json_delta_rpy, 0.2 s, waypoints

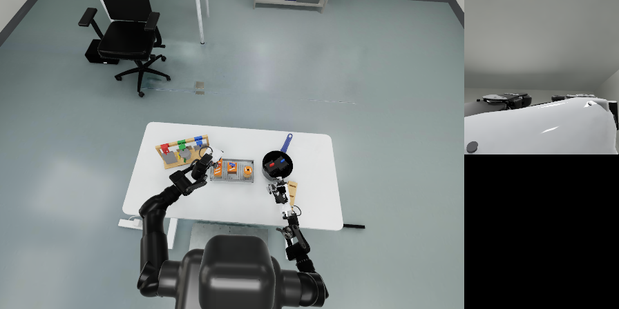R 399 -172 196, 26 46 85, 95 -28 -14, 23, tips -54 115 196, -56 176 187, -63 128 153, -84 130 144, -104 131 134. L 531 101 75, -7 -33 -94, 96 -27 2, 22, tips 38 128 191, 44 180 195, 56 130 159, 76 134 150, 96 137 141. Camera 67 10 1147, 43 2 -90, 7 -100 2

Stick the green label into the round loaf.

{"right": {"position": {"x": -1.4, "y": -0.1, "z": -1.0}, "rotation": {"roll": -1.2, "pitch": 0.2, "yaw": 0.5}, "grip": 0.29, "thumb": {"thumb_x": 0.0, "thumb_y": 0.3, "thumb_z": 0.0}, "index": {"index_x": -0.1, "index_y": -0.9, "index_z": 0.1}}, "left": {"position": {"x": 0.5, "y": 1.4, "z": 0.4}, "rotation": {"roll": 0.1, "pitch": 0.1, "yaw": 0.2}, "grip": 0.31, "thumb": {"thumb_x": -0.1, "thumb_y": 0.8, "thumb_z": -0.2}, "index": {"index_x": 0.1, "index_y": -0.7, "index_z": 0.1}}}
